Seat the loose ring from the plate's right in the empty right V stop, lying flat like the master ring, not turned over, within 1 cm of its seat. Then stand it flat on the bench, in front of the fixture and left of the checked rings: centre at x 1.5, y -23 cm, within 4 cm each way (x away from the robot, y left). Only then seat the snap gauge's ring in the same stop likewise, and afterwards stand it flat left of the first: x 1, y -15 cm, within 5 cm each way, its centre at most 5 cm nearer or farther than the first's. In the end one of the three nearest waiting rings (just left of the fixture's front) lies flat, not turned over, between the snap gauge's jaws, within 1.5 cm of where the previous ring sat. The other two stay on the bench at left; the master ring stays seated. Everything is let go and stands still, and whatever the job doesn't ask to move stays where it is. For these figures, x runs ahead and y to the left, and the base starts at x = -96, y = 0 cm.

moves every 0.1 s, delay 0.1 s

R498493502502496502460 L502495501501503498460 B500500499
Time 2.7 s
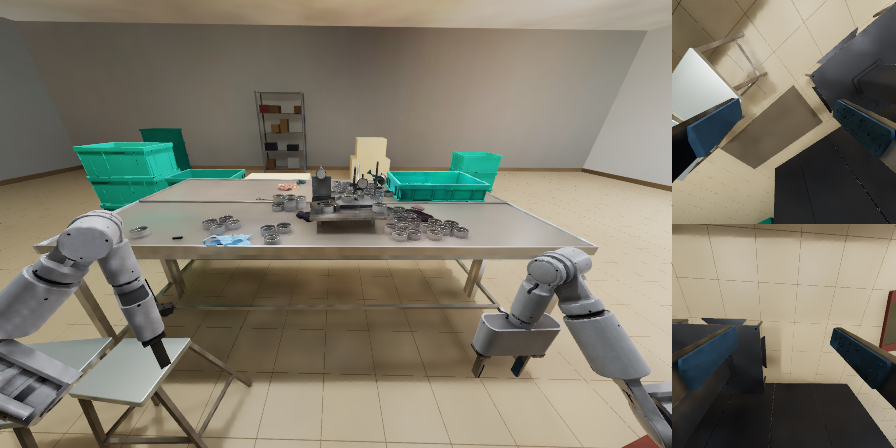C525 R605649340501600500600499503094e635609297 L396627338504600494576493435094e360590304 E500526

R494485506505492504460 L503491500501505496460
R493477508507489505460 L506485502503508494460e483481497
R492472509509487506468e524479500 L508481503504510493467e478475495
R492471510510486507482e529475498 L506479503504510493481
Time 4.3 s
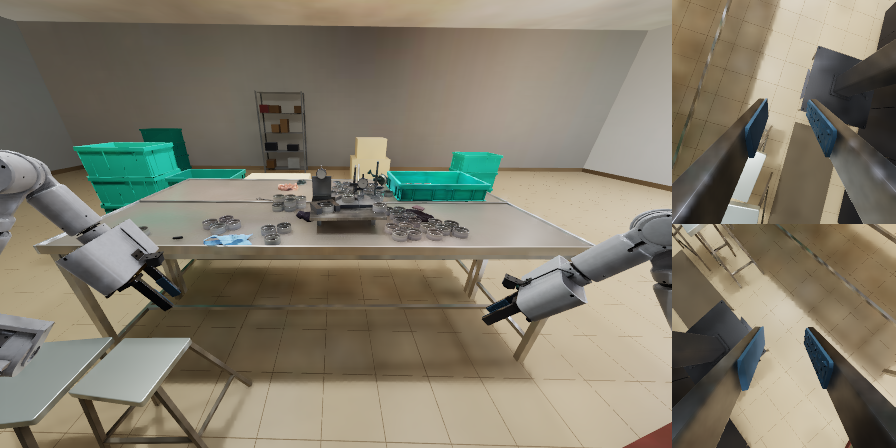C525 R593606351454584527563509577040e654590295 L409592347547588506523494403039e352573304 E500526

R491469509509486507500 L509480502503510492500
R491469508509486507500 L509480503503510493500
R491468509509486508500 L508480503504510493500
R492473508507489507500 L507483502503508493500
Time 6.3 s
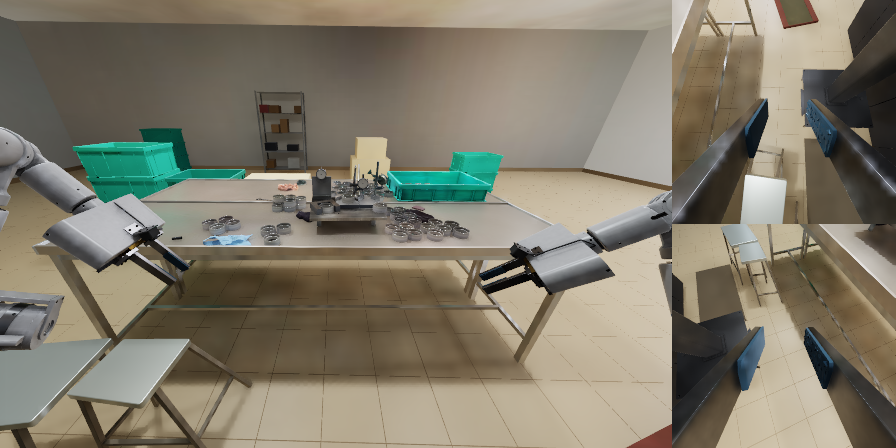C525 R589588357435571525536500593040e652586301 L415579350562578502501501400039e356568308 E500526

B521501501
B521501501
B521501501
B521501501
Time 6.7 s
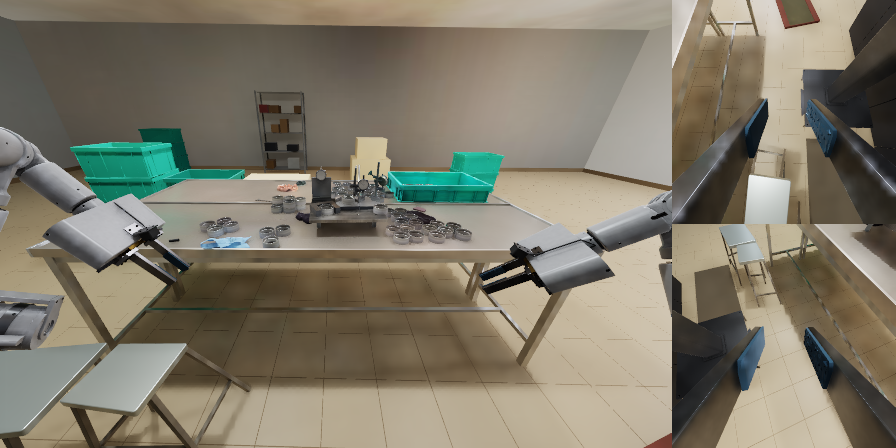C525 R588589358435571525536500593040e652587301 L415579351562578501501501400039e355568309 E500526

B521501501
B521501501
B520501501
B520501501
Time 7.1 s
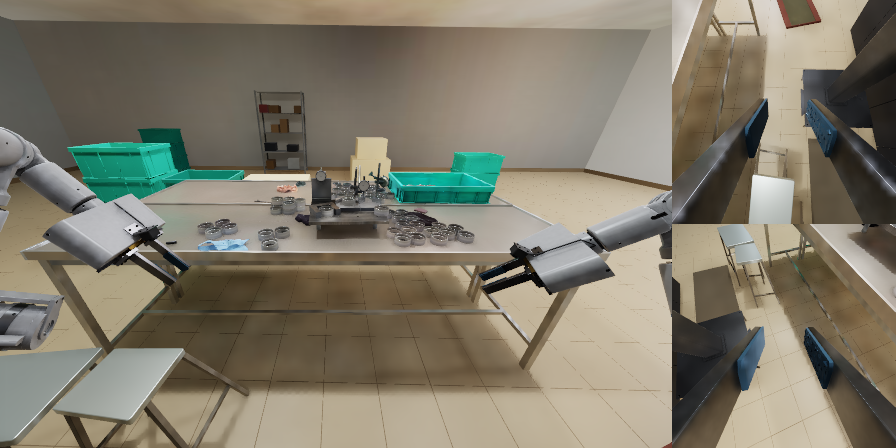C525 R586590362434571525536500593040e650587306 L412580355562578502502501400039e353569312 E500526

B520501501
B521501501
B521501501
B521501502
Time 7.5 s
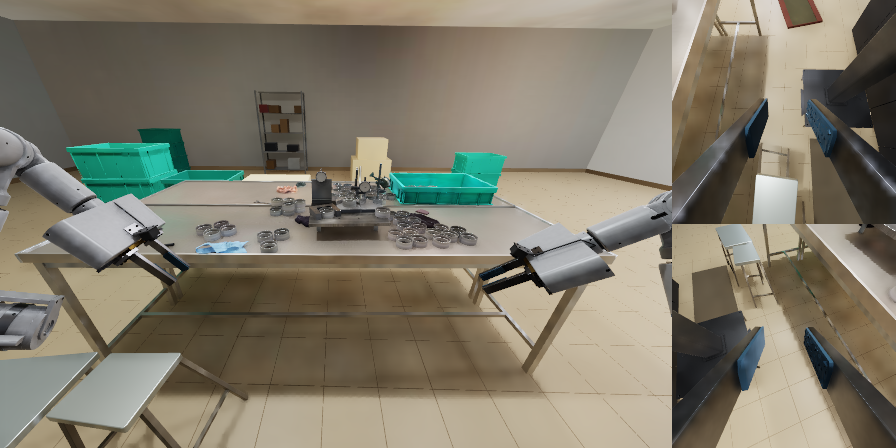C525 R590589357435571525537500593040e653587300 L416580351562578501501501400039e357569309 E500526

B521501501
B521501501
B521501501
B521501502
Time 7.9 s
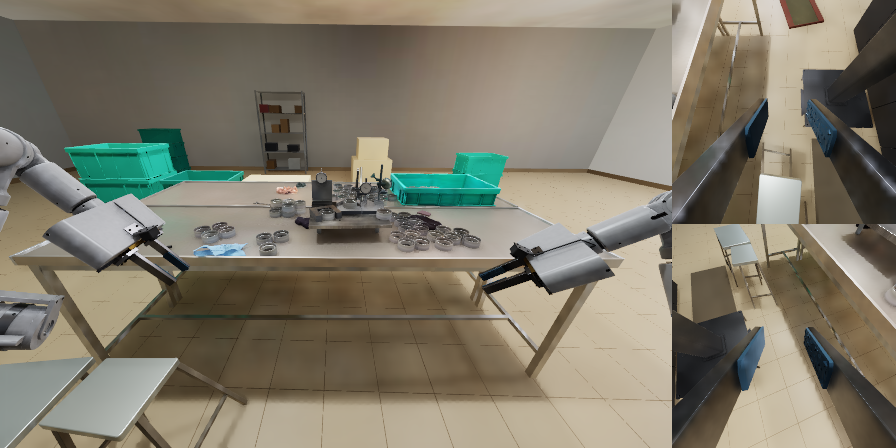C526 R587589359435571525537500593040e650587302 L413579354562578501501501400039e353568311 E500526

B520501502
B520502501
B520502501
B521502501
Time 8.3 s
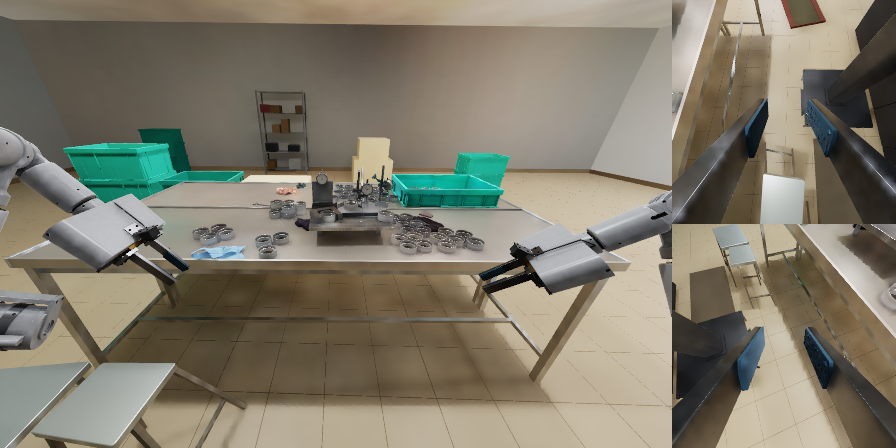C526 R585590358435571525536500593040e649588302 L412580351562578502501501400039e352569309 E500526

B521501501
B521501501
B521501502
B521501501
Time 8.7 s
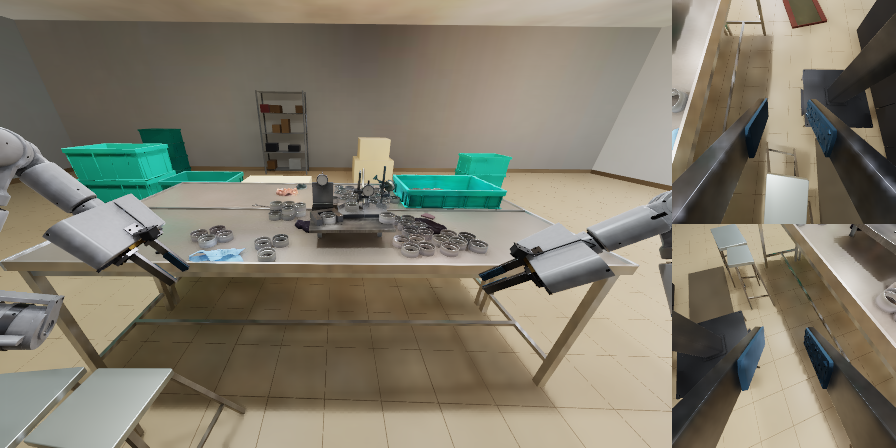C526 R588589355435571525536500593040e652587299 L415580350562578501501501400039e355568308 E500526

B521501501
B521501502
B521501502
B520501501
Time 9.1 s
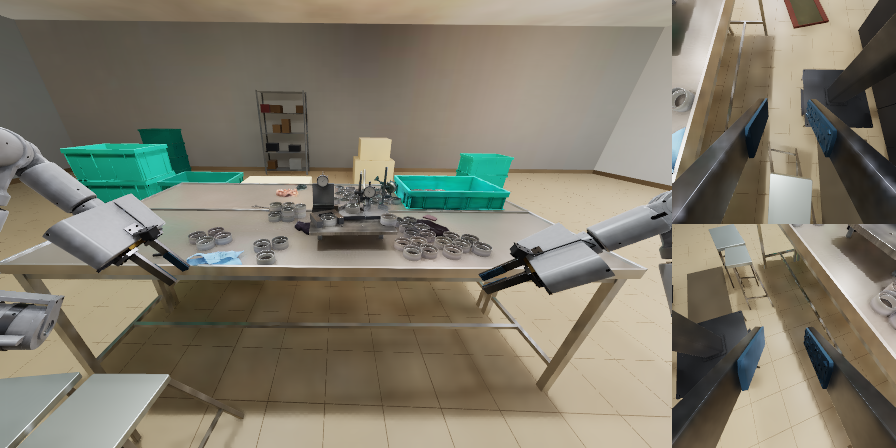C525 R587589358435571526537500593040e650586301 L414579354562578501500501400039e354568313 E500526

B520501501
B520501501
B521501501
B521501501
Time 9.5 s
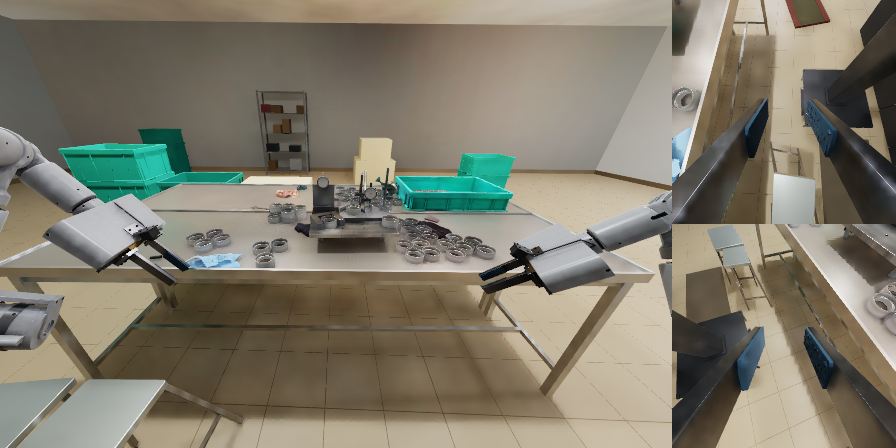C525 R589588357434571525536500593040e653586301 L415578350562578502502501400039e356567308 E500526

B521501501
B521501502
B521502502
B521502501
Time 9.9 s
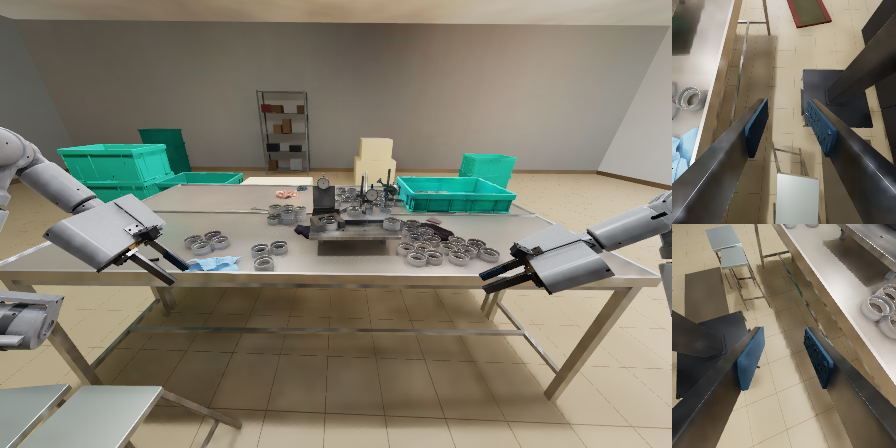C525 R585586359435571525536500593040e649583303 L412576353562578501501501400039e352565311 E500526

B521502501
B521501501
B521501502
B520501502
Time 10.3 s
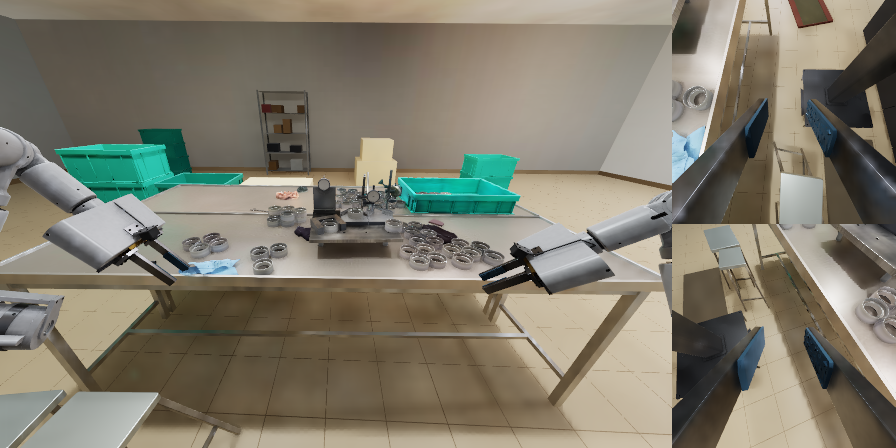C526 R588589358435571525536500593040e651586302 L414579352562578501501501400039e355568310 E500526

B520501501
B520501501
B521501501
B521501501
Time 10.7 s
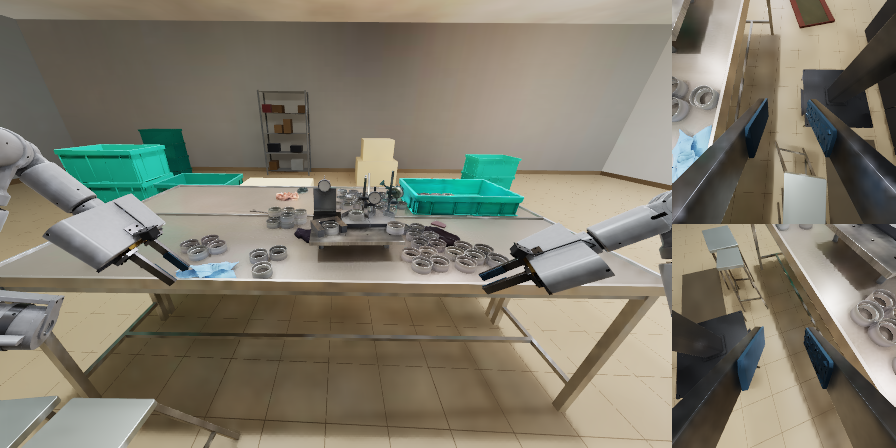C525 R589589358435571525536500593040e652586302 L415579352562578501501501400039e356568310 E500526

B521501501
B521501501
B521501501
B521501502
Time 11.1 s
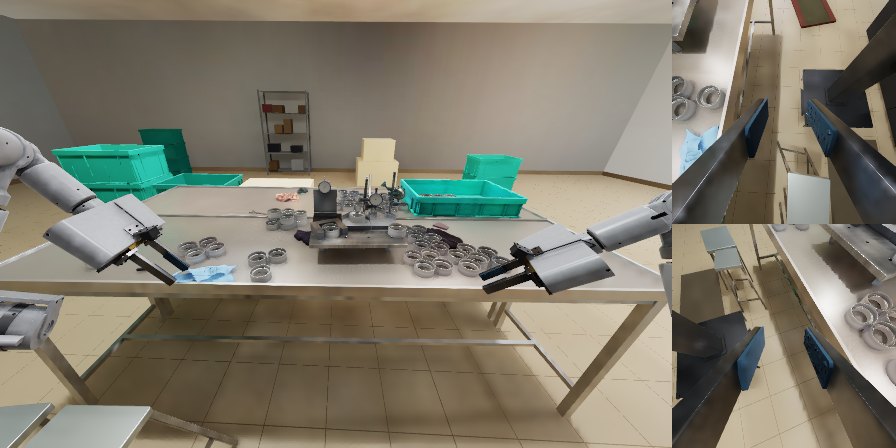C525 R589590358435571525536500593040e653587301 L415580351562578501501501400039e356569309 E500526

B521501501
B521501501
B521501502
B520501502
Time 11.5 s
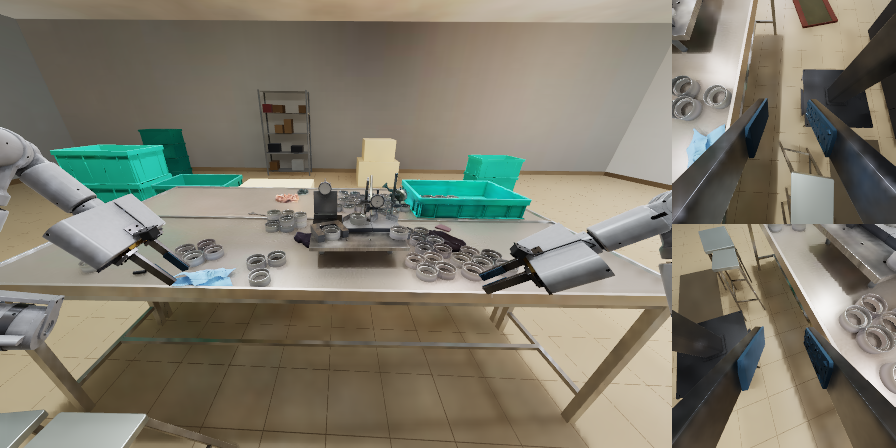C526 R591587352435571525537500593040e654585295 L417577346562578501501501400039e358566304 E500526

B520501501
B520501501
B521501501
B521502501
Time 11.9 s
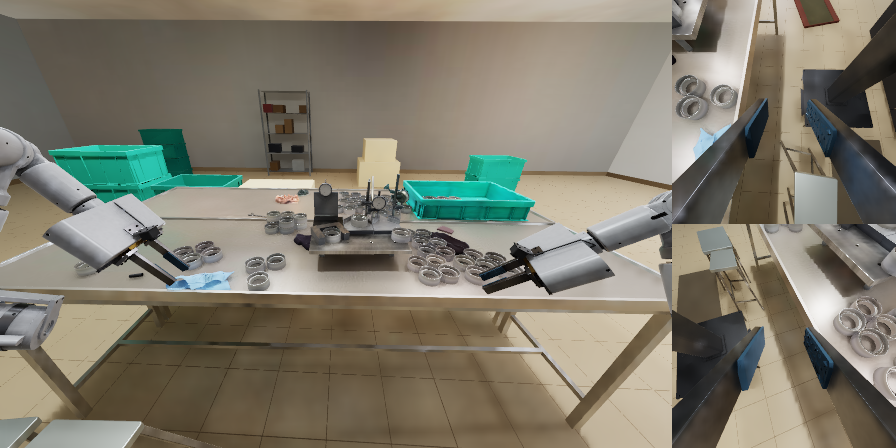C525 R587585358435571525536500593040e650583302 L413575352562578502501501400039e354564309 E500526

B521502501
B521502501
B521501501
B521501502
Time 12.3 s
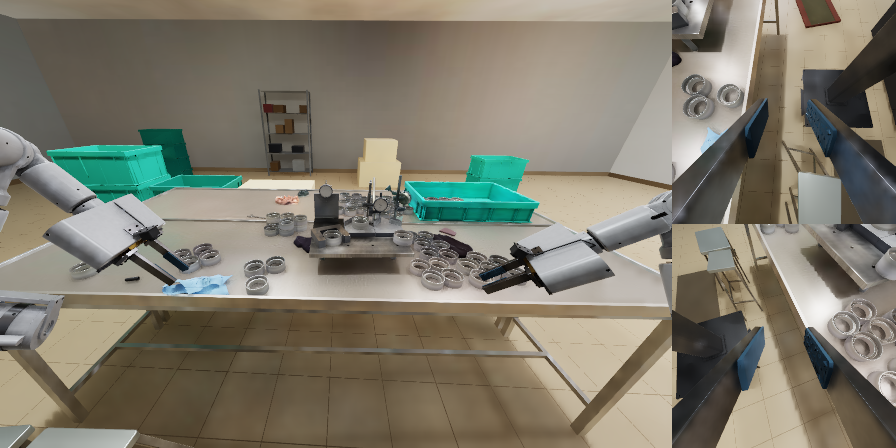C526 R588592357435571526537500593040e651589300 L415582352562578501500501400039e355571311 E500526

B521501502
B521501501
B521501501
B520501501
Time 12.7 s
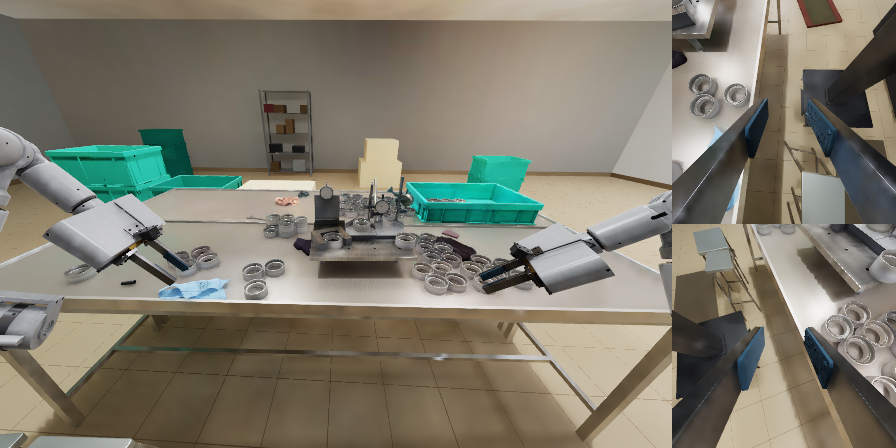C526 R588594357434571525535500594040e652592301 L415584349562578502502501400039e356573306 E500526

B520501501
B520501502
B521501502
B521501501
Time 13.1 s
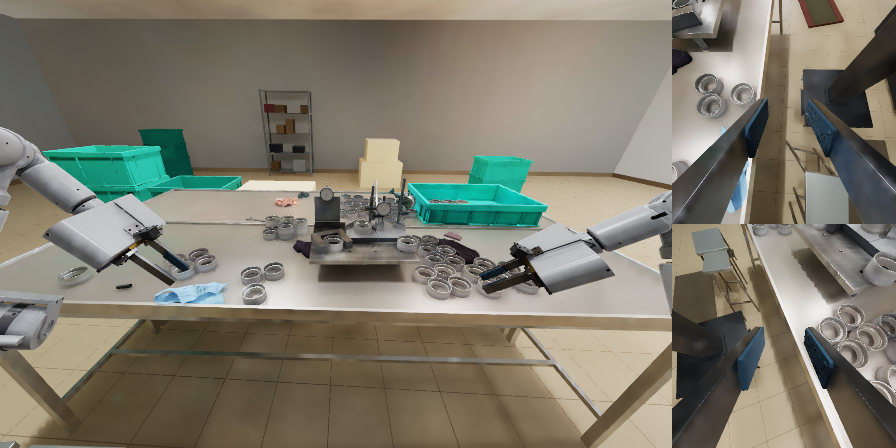C526 R590590357435571526537500593040e653588299 L416580352562578501500501400039e357569311 E500526

B521501501
B521501501
B521501501
B521501501
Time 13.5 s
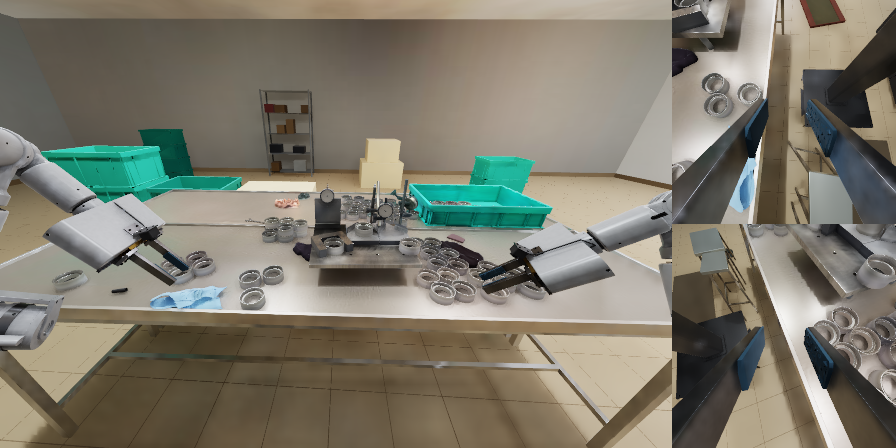C526 R586589359434571525536500593040e650587303 L413579351562578502502501400039e354568309 E500526

B521501502
B521501502
B521501501
B520501501
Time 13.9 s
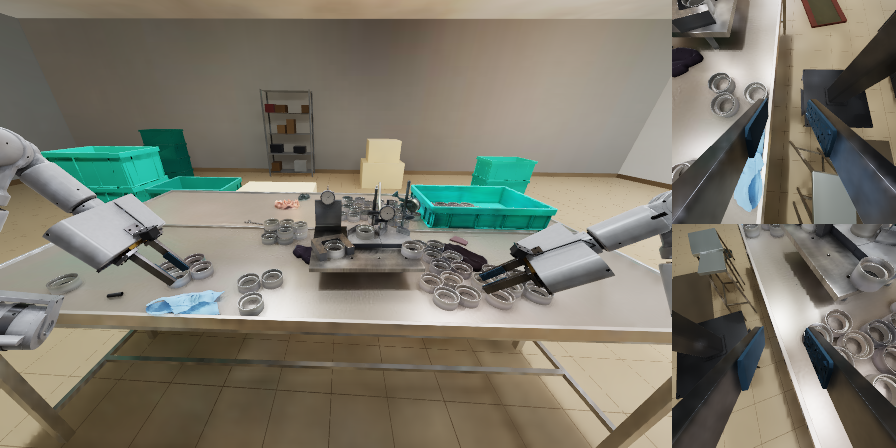C526 R589591357435571525536500593040e653589300 L415581350562578502502501400039e356570307 E500526

B520501501
B520501501
B521501501
B521501501
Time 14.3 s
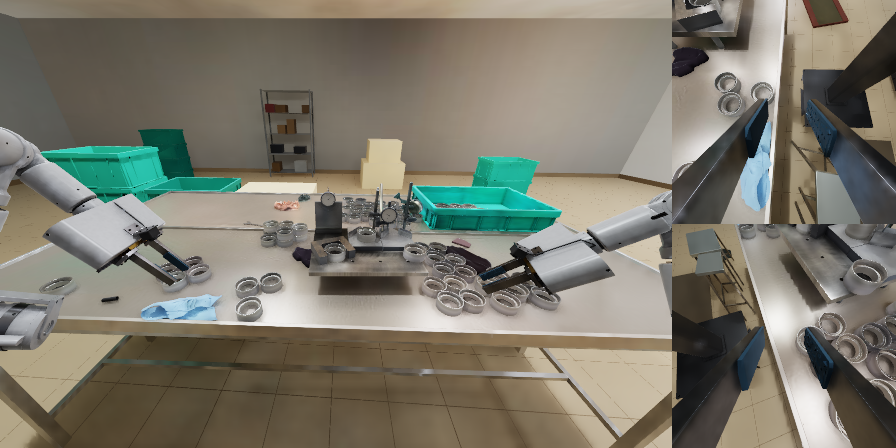C525 R588587357435571525537500593040e651585301 L414577352562578501501501400039e355566310 E500526

B521501502
B521502502
B521502501
B521501501
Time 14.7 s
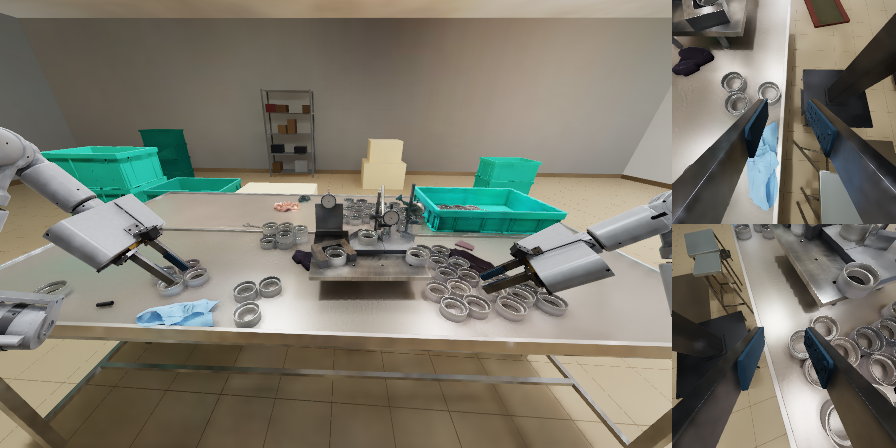C525 R587588356435571525537500593040e650586299 L413578350562578501501501400039e354567308 E500526

B521501501
B521501501
B521501501
B521501502
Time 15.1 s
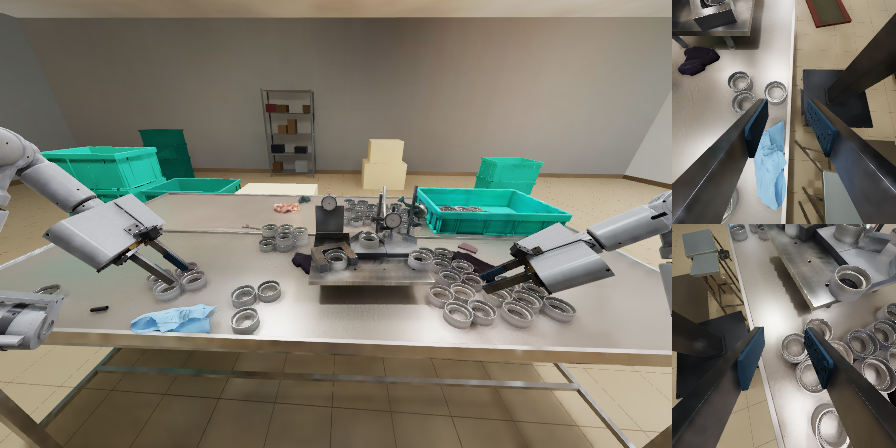C526 R589589356435571525536500593040e653586300 L415579350562578501501501400039e356568308 E500526

B521501502
B520501501
B520501501
B520501501
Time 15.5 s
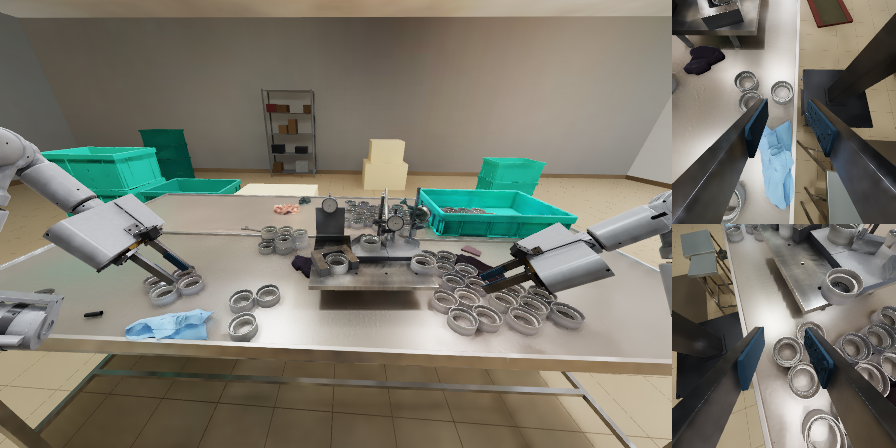C526 R587589356435571525536500593040e650587300 L413579351562578501501501400039e354568308 E500526

B521501501
B521501501
B521501501
B521501502
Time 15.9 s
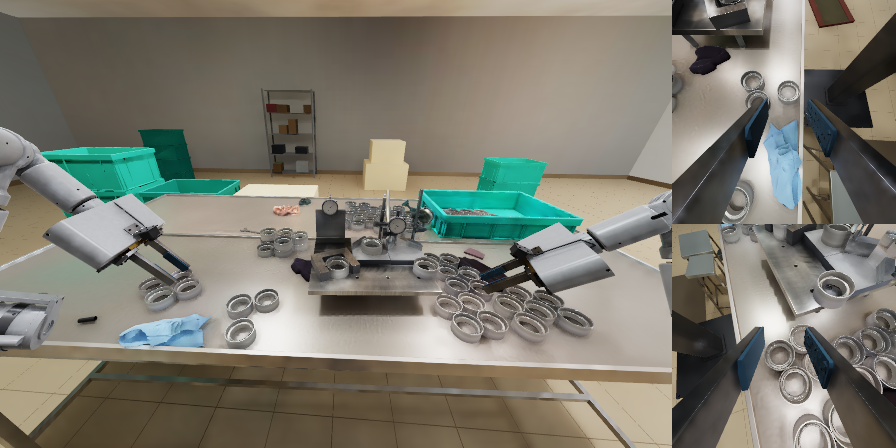C526 R590591356435571525536500593040e653589299 L416581350562578501501501400039e357570307 E500526

B521501502
B521501501
B521501501
B521501501
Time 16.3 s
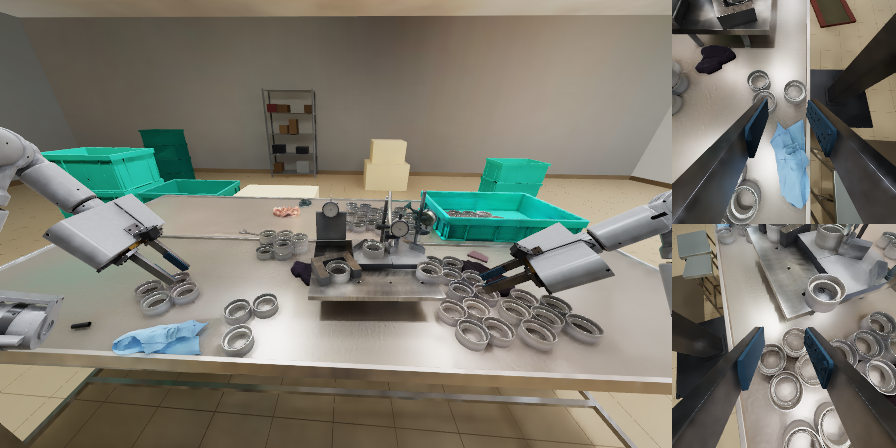C526 R589593354435571525537500593040e652590298 L415583349562578501501501400039e356572307 E500526

B521501501
B520501501
B520501502
B520501502
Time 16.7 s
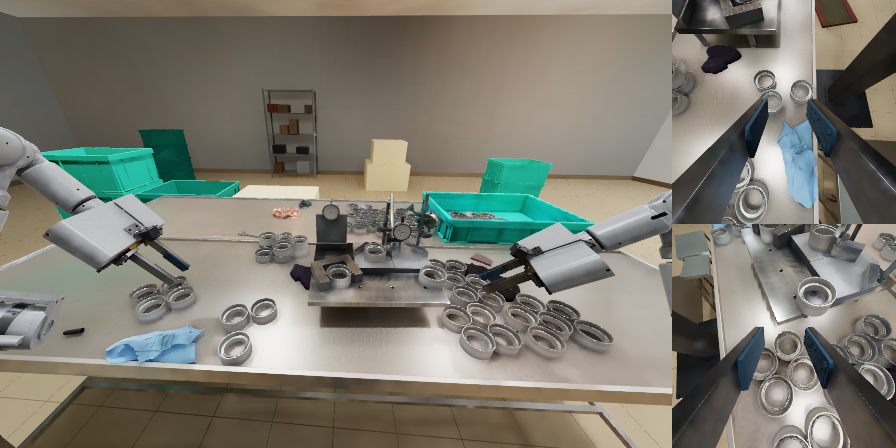C526 R590589351434571525536500593040e653587295 L416579344562578502502501400039e357568302 E500526

B516501501
B511501500
B507501500
hold
